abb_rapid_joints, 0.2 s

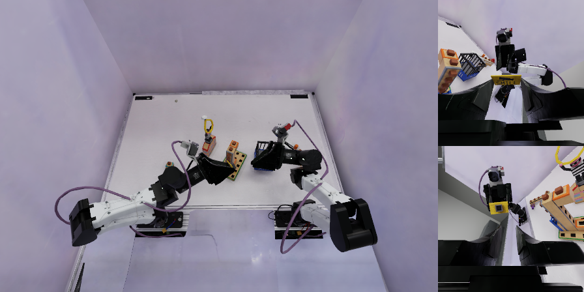R joints 11 60 19 69 -73 79, 157 -98 264, 6 99 13, 62 6 -79, 35. L joints -63 45 24 32 -2 -49, 127 4 294, 47 -86 18, -64 -19 74, 61. Camera -178 27 953, 51 1 -86, 0 -100 -2
T_ROB_R: MoveAbsJ [11.4,59.9,18.8,69.0,-72.9,79.0], vmax, fine, tool0;
T_ROB_R: g_MoveTo 34.8;
T_ROB_L: MoveAbsJ [-63.5,45.2,24.3,31.5,-2.0,-49.0], vmax, fine, tool0;
T_ROB_L: g_MoveTo 61.0;

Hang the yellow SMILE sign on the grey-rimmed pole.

T_ROB_R: MoveAbsJ [9.4,54.8,19.3,57.2,-70.3,66.5], vmax, fine, tool0;
T_ROB_R: g_MoveTo 35.7;
T_ROB_L: MoveAbsJ [-71.0,35.6,21.6,18.6,-19.4,-35.7], vmax, fine, tool0;
T_ROB_L: g_MoveTo 20.3;
